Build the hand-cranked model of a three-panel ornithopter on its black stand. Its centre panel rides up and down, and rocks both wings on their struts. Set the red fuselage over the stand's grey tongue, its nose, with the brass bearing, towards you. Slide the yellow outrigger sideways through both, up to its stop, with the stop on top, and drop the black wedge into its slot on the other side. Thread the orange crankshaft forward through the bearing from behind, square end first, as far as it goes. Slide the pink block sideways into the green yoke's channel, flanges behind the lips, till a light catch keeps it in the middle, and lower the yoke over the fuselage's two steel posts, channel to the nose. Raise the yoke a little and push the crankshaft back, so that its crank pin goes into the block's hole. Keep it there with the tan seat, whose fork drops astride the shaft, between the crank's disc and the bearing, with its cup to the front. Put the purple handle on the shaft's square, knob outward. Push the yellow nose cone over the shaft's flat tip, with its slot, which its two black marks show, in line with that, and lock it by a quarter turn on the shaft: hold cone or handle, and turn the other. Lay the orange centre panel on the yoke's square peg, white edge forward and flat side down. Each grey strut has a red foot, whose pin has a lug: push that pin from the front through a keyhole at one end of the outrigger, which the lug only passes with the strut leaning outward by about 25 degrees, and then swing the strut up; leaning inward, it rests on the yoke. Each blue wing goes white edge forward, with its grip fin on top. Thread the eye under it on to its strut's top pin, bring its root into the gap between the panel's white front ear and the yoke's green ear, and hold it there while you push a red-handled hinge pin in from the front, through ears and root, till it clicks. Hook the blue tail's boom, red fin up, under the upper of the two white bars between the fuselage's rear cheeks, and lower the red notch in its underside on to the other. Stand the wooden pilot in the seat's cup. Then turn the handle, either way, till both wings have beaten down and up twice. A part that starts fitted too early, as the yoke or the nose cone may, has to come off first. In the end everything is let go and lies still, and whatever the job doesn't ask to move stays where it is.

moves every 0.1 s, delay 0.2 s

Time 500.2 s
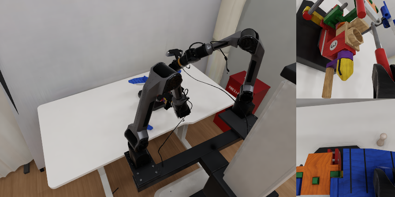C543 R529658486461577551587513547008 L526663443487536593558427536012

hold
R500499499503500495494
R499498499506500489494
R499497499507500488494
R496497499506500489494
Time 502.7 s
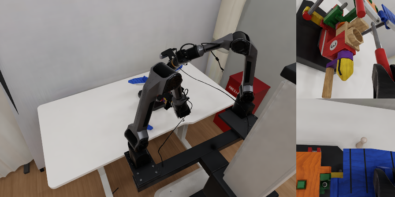C543 R529656487483576563587481546008 L526663443487536593558427536012

R495501499
R495501499
R496501499
R497501498
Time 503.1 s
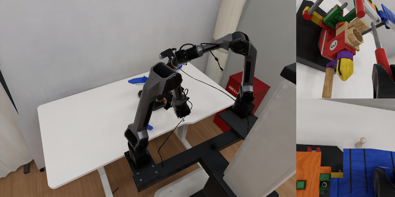C543 R529656488484576563586479546008 L526663443487536593558427536012

R497501498
R497501498
R498501498
R498501499
R498501499
R498501499
R498501499
R498501499
R498500499
R498500499
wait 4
R499500498500499499494
R499500496
R499500496
R500500496
R500500495
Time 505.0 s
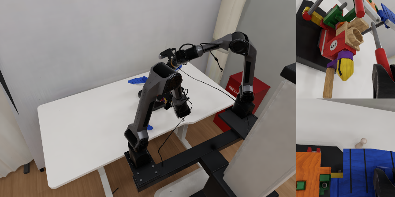C543 R529655488484576564586479546008 L526663443487535593558427536012

R500500495
R500501494
R501501494
R501501494
R501501493
R501501493
R501501493
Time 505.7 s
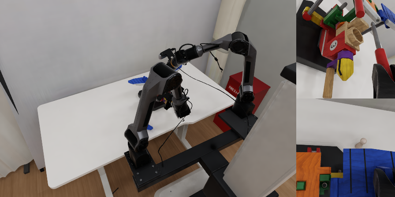C543 R529655488485575564586479546008 L526663443487535593558427536012

R502501495
R502501496500499499494
R501501497
R501501498
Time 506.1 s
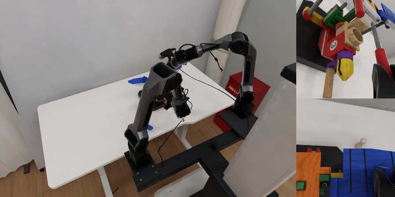C543 R529655487485575564587479546008 L526663443487535593558427536012

R501501498
R500501499
R500501500
R499500500
hold
R499500500
R499501499
R499501498
R499500498
R499500498
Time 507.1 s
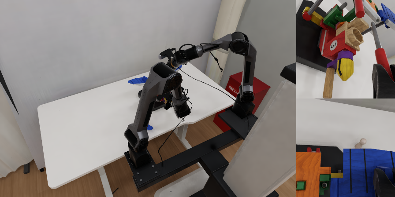C543 R529655488485575564586478546008 L526663443487535593558427536012

R499500498
R499500498
R499501498
R499501498
R499500498
R499500498
R499501498
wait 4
R499500500500498500494
R499500501
R498500499
R497500497501497499494
R497500497
R497500496501498498494
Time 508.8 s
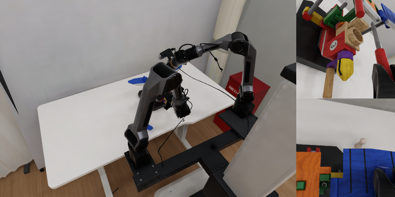C543 R529655487485575564586478546008 L526663443487535593558427536012

R497500496
R498500496
R498500495
R497500495
R498500495
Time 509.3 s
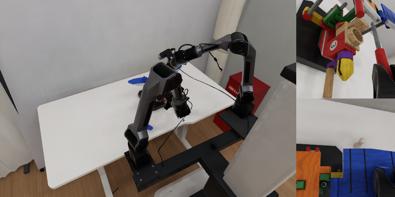C543 R529655487486575565586477546008 L526663443487535593558427536012

R498500495
R498500495
R498500495
R498500496
R498500497
R498500498
R497500499
R496500499
R496500499
R496500500
R495500500
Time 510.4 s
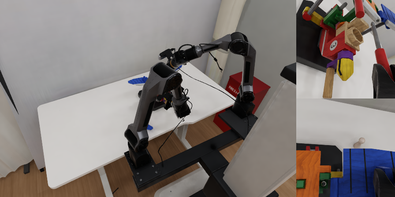C543 R529655487487575565586476546008 L526663443487535593558427536012

R495500498
R495500497
R495500496
R495500497
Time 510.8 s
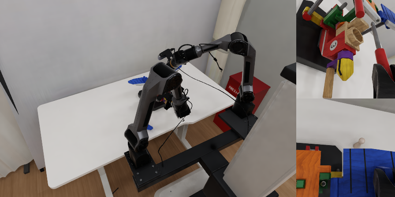C543 R529655487487575565585475546008 L526663443487535593558427536012

R495500497
R495500497
R495500497
R495500497
R495500497
R495500497
R495500497
R495500497
R495500497
R495500497
R495500497
R496500497
R497500497
R498500497
R498500496
R498501496500498500494
R498501496
R499500495501498499494
R499500495
R499500495
R499500495501499499494
R505499500501501498494
R507499501501502497494
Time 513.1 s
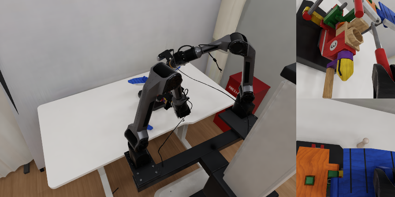C543 R526656485484575565584475549008 L526663443487535593558427536012

R507499501501502497494
R506499501501502497494
R507499501501502497494
R507499501501502497494
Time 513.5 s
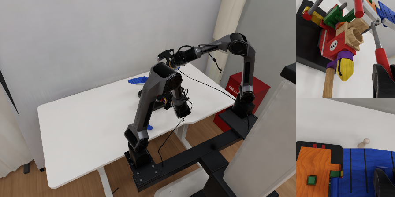C543 R526655485485575565584475549008 L526663443487535593558427536012

R506500501501501497494
R505500501
R504500501
R504500501
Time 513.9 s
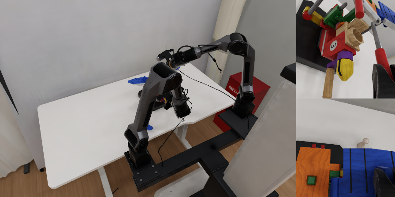C543 R526655485485574565584474548008 L526663443487535593558427536012

R504500501
R504500501
R504500501
R504500501
R504500501
R504500501
R504500501
R501500502
R499500503
R498500503
R497500503502501496494
R497500502503502494494
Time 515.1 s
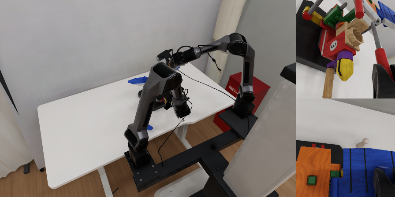C543 R526655485486574566583472549008 L526663443487535593558427536012

R497500502503502496494
R498500502502502498494
R498500503
R498500503
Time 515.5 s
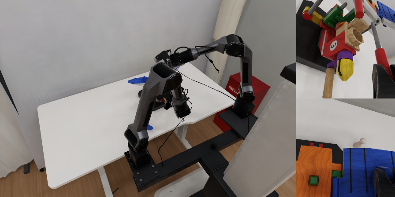C543 R525655484491573568582467546008 L526663443487535593558427536012

R498500503
R498501503
R498500503
R498500503
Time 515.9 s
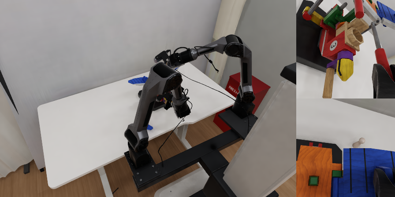C543 R525655484492573568582466546008 L526663443487535593558427536012

R499500503
R499500503
R499500503
R499500503
R499500502
R499500502
R499500502
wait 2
L501494503
L502489506
L507487511501500500490
L510487516
L508499519501500499490
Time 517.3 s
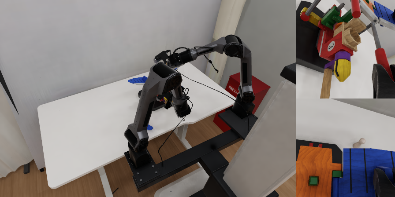C543 R525655484492573568582466546008 L528662444487535593559427535012

L505511519
L501514515
L499510512
L499504507
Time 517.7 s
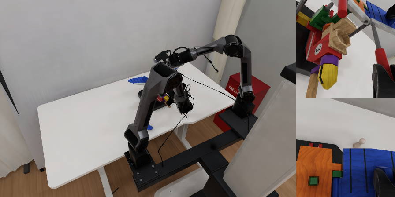C543 R525655485492573568582466546008 L529662450487533593559427535012

L500502504
L501502502
L501502502
L501502502
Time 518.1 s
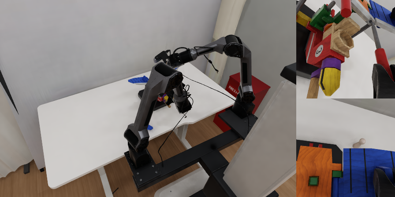C543 R525655485492573568582466546008 L529663451487533593559427534012

L501502502
L500501501
hold
hold
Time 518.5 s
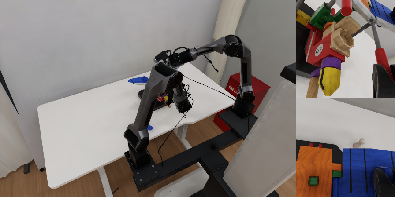C543 R525655485492573568582466546008 L529664452488534593558426535012

hold
L499499500
L498499500
L497499501
L497499502
L497499502
L498499502
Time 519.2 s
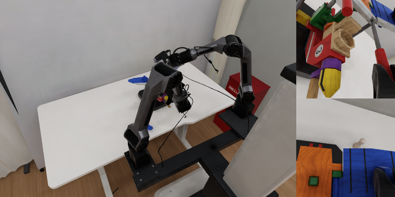C543 R525655485492573568582466546008 L529664452488534593558426535012

L498499503
L498499503
L497497502499499502490
L497496501498498505490
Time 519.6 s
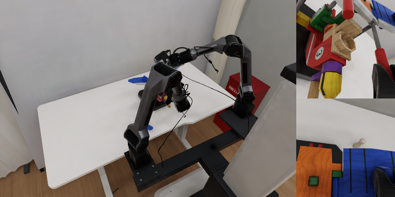C543 R525655485492573568582466546008 L528664453488534593558427535012

L495496501497498508490
L494495501496497510490
L494496502498498505490
L495497504500499500490
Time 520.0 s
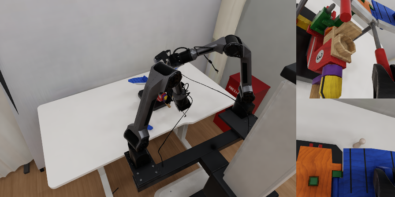C543 R525655485492573568582466546008 L528664454485536592563432537012

L495498504503500493490
L497498505505501489490
L497498503507501487490
L497498502508500487490
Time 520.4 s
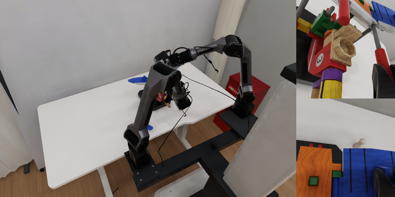C543 R525655485492573568582466546008 L527664455486536592561429536012

L496498501507499490490
L495497501506499493490
L495496500504498499490
L495496500502498503490
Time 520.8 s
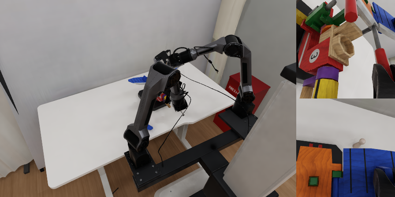C543 R525655485492573568582466546008 L527663455491531595550419531012

L495496500499498508490
L493496501496498512490
L494497503494498514490
L494497504493498514490
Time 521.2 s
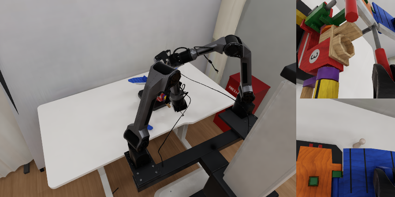C543 R525655485492573568582466546008 L527664455490532594555423532012

L496498505493499511490
L496499505494500508490
L496498504499499501490
L495497504503499494490
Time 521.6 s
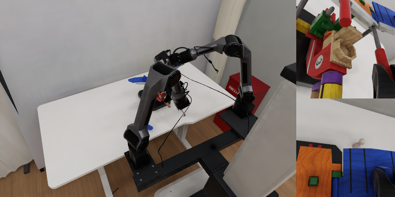C543 R525655485492573568582466546008 L527664456485537592564433537012

L494496504505498492490
L494496503506498492490
L493497503504498496490
L493497503503499499490
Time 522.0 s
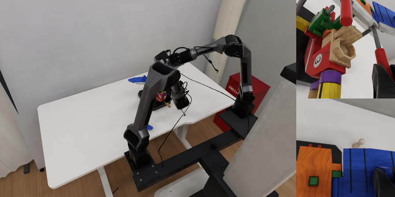C543 R525655485492573568582466546008 L527664456488536593559427536012

L493497503
L493497503
L494497503
L494497503
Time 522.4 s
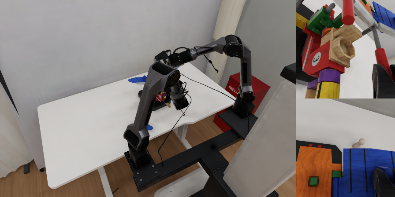C543 R525655485492573568582466546008 L527664456489535593557426535012

L494497503
L494497503
L494497503
L494497503
L494497503
L494497503
L494497503
L497498501
L499498499501499500490
L500499499
L501499498
L497496498505498495490
L493493498509496489490
L493493499510496488490
L493494500509497490490
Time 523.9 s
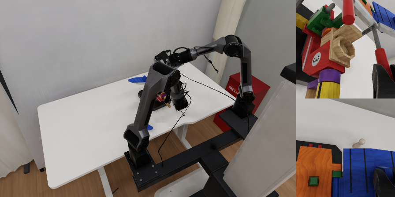C543 R525655485492573568582466546008 L527664456489532594554423533012

L494496501504498498490
L495497502500499503490
L495499503496500509490
L496500504492501514490
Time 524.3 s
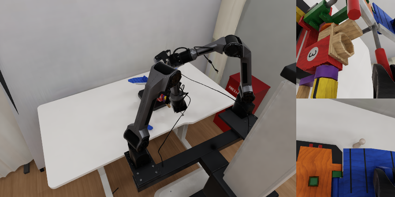C543 R525655485492573568582466546008 L527664456491529595548417529012

L497500504490500516490
L498499503489499516490
L497497502492498513490
L495496501494497510490
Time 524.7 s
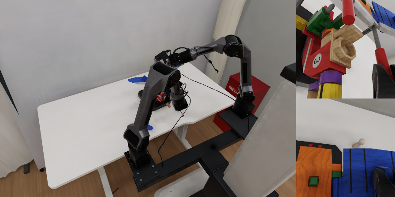C543 R525655485492573568582466546008 L527664456488535593562430535012

L494494501499496503490
L493493501502496498490
L493492501506496491490
L492492502510497486490
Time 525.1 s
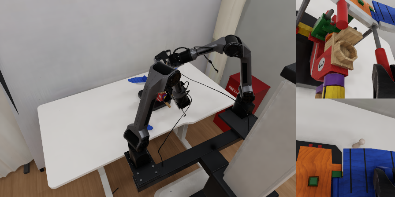C543 R525655485492573568582466546008 L527664456484538591567437538012

L493494503511498483490
L494495504511499482490
L495496505509499486490
L496498507507500490490
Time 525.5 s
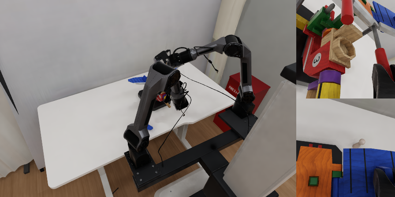C543 R525655485492573568582466546008 L527664456490533594554423533012

L495498506502499499490
L494497505497498507490
L493497504496497511490
L494496504496497511490
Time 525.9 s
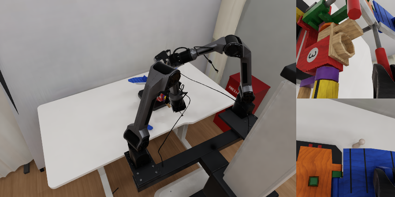C543 R525655485492573568582466546008 L527664456493530595552420529012

L494494504497497506490
L493494503499497502490
L493494504500497500490
L493494504501497499490
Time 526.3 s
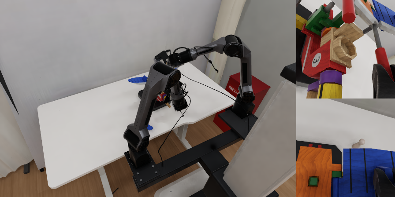C543 R525655485492572568582466546008 L527665456490534594559426533012

L493494503501497499490
L493494503501497499490
L493494504501497499490
L493494504501497499490
L494494503501497499490
L494494503501497499490
L494494504501497499490
L494494504501497499490
L494494503
R500500500500500500514 L494494503
R500500500500500500509 L494494504
R501500500500500500505 L494494503
R504499502 L495495503
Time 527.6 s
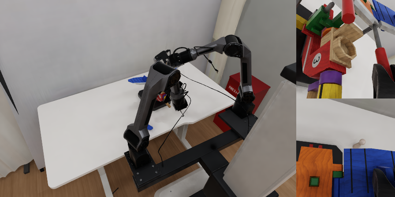C543 R524655484490573568582468547018 L527665457490534593559426533012

R504499502 L495495503
R504499502 L495495502
R504499502 L495495502
R503500501 L495495502
R503500501 L495495502
R503500501 L495495502
R503500501 L495495502
R503500501 L495495502
R502500501 L495495502
L495495502
L495496502
L495496502
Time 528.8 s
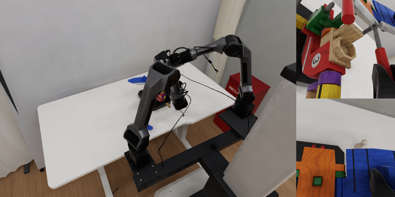C543 R524655484491573568582467546017 L527664457489535593558426534012

L496496502
L496496502
L496496502
L496496501
L496496501
L497497501
L497497501
L497497501
L497497501
L497497501
L498497500
L498497500
L498497501
L498497501
L498497500
L498497500
R501494499 L498497501
R501489498 L498497501
R506477496497499500500 L498497500
R511465495495498501500 L498497500
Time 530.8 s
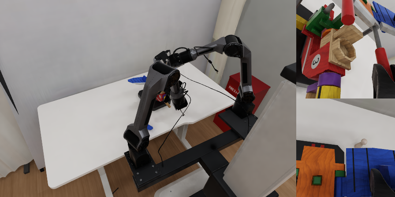C543 R525656484491573568582467547017 L527664457489534593558426534012

R520459489489492504500 L498497501
R529459485484488507500 L498497501
R536471480482483512500 L498498500
R536484475482480516500 L498498500
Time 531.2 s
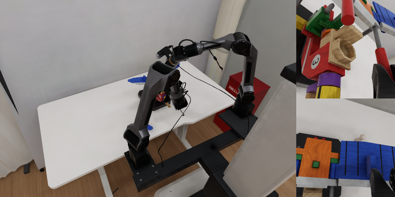C543 R531645480486580558579474555017 L527664457489534593558426534012

R535490473487481523500 L498498500
R534490474492484528500 L498498500
R534486480500490532500 L498498500
R534482487505496533500 L498498500
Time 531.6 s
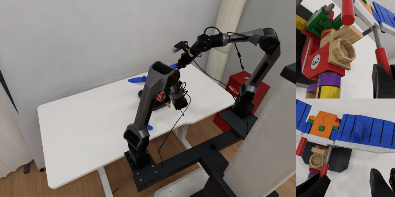C543 R545642470460584537569502572017 L527664457489534593558426534012

R526483495508500527500 L498498500
R519484501509502520500 L498498500
R509487504507502512500 L498498500
R503489505505502507500 L498498500
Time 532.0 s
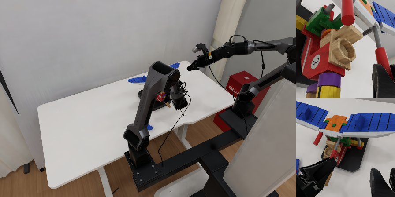C543 R556639465436567538564519575017 L527664457489534593558426534012

R499491505503501504500 L498498500
R498492505502501503500 L498498500
R498493505502501503500 L498498500
R498493505502501503500 L498498500
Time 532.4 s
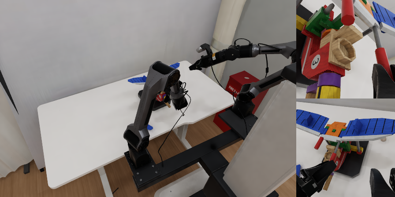C543 R557638466434564540564519575017 L527664457489534593558426534012

R499494504502501503500 L498498500
R499495502 L498498500
R499497501 L498498500
L498498500
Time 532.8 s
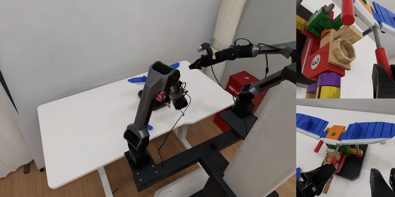C543 R556636467433561541564519575017 L527664457489534593558426534012

L498498500
L498498500
L498498500
L500498498
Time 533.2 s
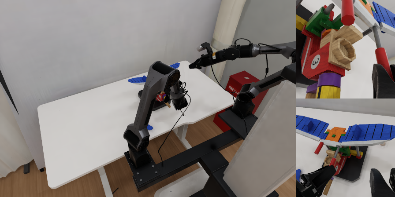C543 R556636467433561542564520574017 L527664457489534593558426534012

L503499496500501500490
L504499495
L504500495
L501498494497499506490
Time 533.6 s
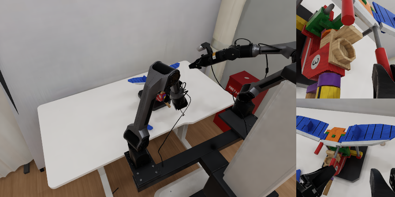C543 R556636467433561542564519574017 L527664457489534593558426534012

L498496494495497512490
L498497495494498513490
L500500496494499510490
L502504497496501503490
